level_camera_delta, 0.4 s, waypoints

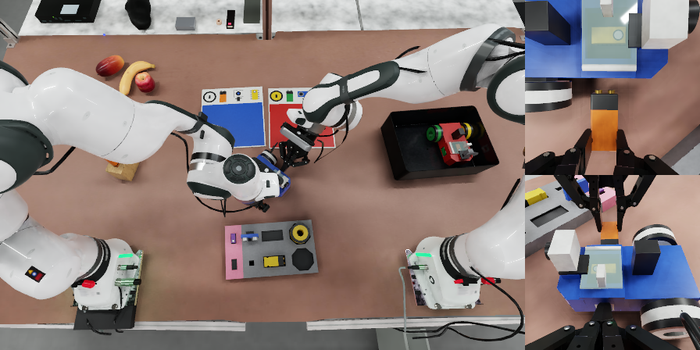R 62 893 364, -45 70 -54, -76 1 65, 1. L -45 896 245, 4 100 7, 76 1 -65, 29. Camera 936, -2 93 36, 100 2 0

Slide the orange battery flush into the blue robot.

R500500501500500500499 L510498507496502501471
